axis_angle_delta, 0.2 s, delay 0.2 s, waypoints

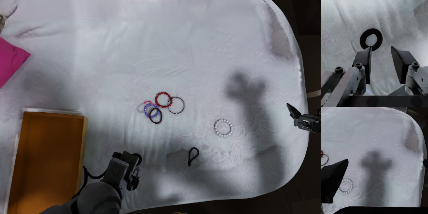R 420 -338 298, 79 21 -57, 25 -97 -1, 98. L 300 131 75, 43 -22 -88, -45 -89 0, 29. Camera 125 54 1104, 34 -2 -94, -5 -100 0

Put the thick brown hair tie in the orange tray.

left position: 0.2 0.0 -0.7; rotation: 0.02 0.91 -0.42 1.0; gripper: 2.8
